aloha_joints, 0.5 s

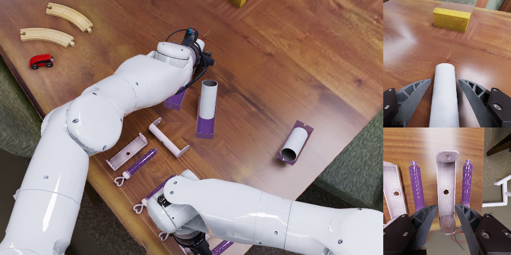R joints -13 -84 -15 -104 174 -36 -83, 225 50 43, -5 -12 -99, -45 -88 13, 32. L joints 9 -70 45 -37 -140 13 14, 729 280 25, 68 9 -73, 12 -99 0, 56. Camera 99 -8 1055, 36 17 -92, 43 -90 0
[0.164, -1.223, 0.793, -0.643, -2.437, 0.233, 0.252, 0.68, -0.222, -1.458, -0.260, -1.815, 3.044, -0.629, -1.444, 0.39]

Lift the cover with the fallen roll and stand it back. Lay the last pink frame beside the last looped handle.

[0.052, -1.139, 0.800, -0.834, -2.423, 0.191, 0.302, 0.71, -0.310, -1.459, -0.264, -1.774, 2.963, -0.610, -1.453, 0.57]
